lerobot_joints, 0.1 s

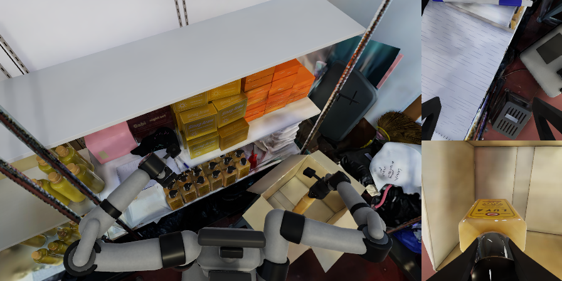R joints -38 101 -47 -114 38 37 -56, 307 -419 306, -3 25 -97, 67 -71 -20, 26. L joints -90 97 -54 -141 75 82 -25, 277 263 552, 28 1 -96, -61 -77 -18, 89. Camera -130 47 1441, 54 3 -84, 5 -100 0
{"right_j1.pos": -37.9, "right_j2.pos": 101.5, "right_j3.pos": -47.5, "right_j4.pos": -113.9, "right_j5.pos": 38.0, "right_j6.pos": 37.4, "right_j7.pos": -56.3, "right_grip.pos": 29, "left_j1.pos": -90.1, "left_j2.pos": 97.5, "left_j3.pos": -54.2, "left_j4.pos": -140.7, "left_j5.pos": 74.9, "left_j6.pos": 81.5, "left_j7.pos": -24.9, "left_grip.pos": 99}

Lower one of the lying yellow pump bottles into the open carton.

{"right_j1.pos": -35.2, "right_j2.pos": 103.0, "right_j3.pos": -50.9, "right_j4.pos": -111.2, "right_j5.pos": 38.1, "right_j6.pos": 30.7, "right_j7.pos": -49.6, "right_grip.pos": 0, "left_j1.pos": -90.1, "left_j2.pos": 97.5, "left_j3.pos": -54.2, "left_j4.pos": -140.7, "left_j5.pos": 74.9, "left_j6.pos": 81.5, "left_j7.pos": -24.9, "left_grip.pos": 99}
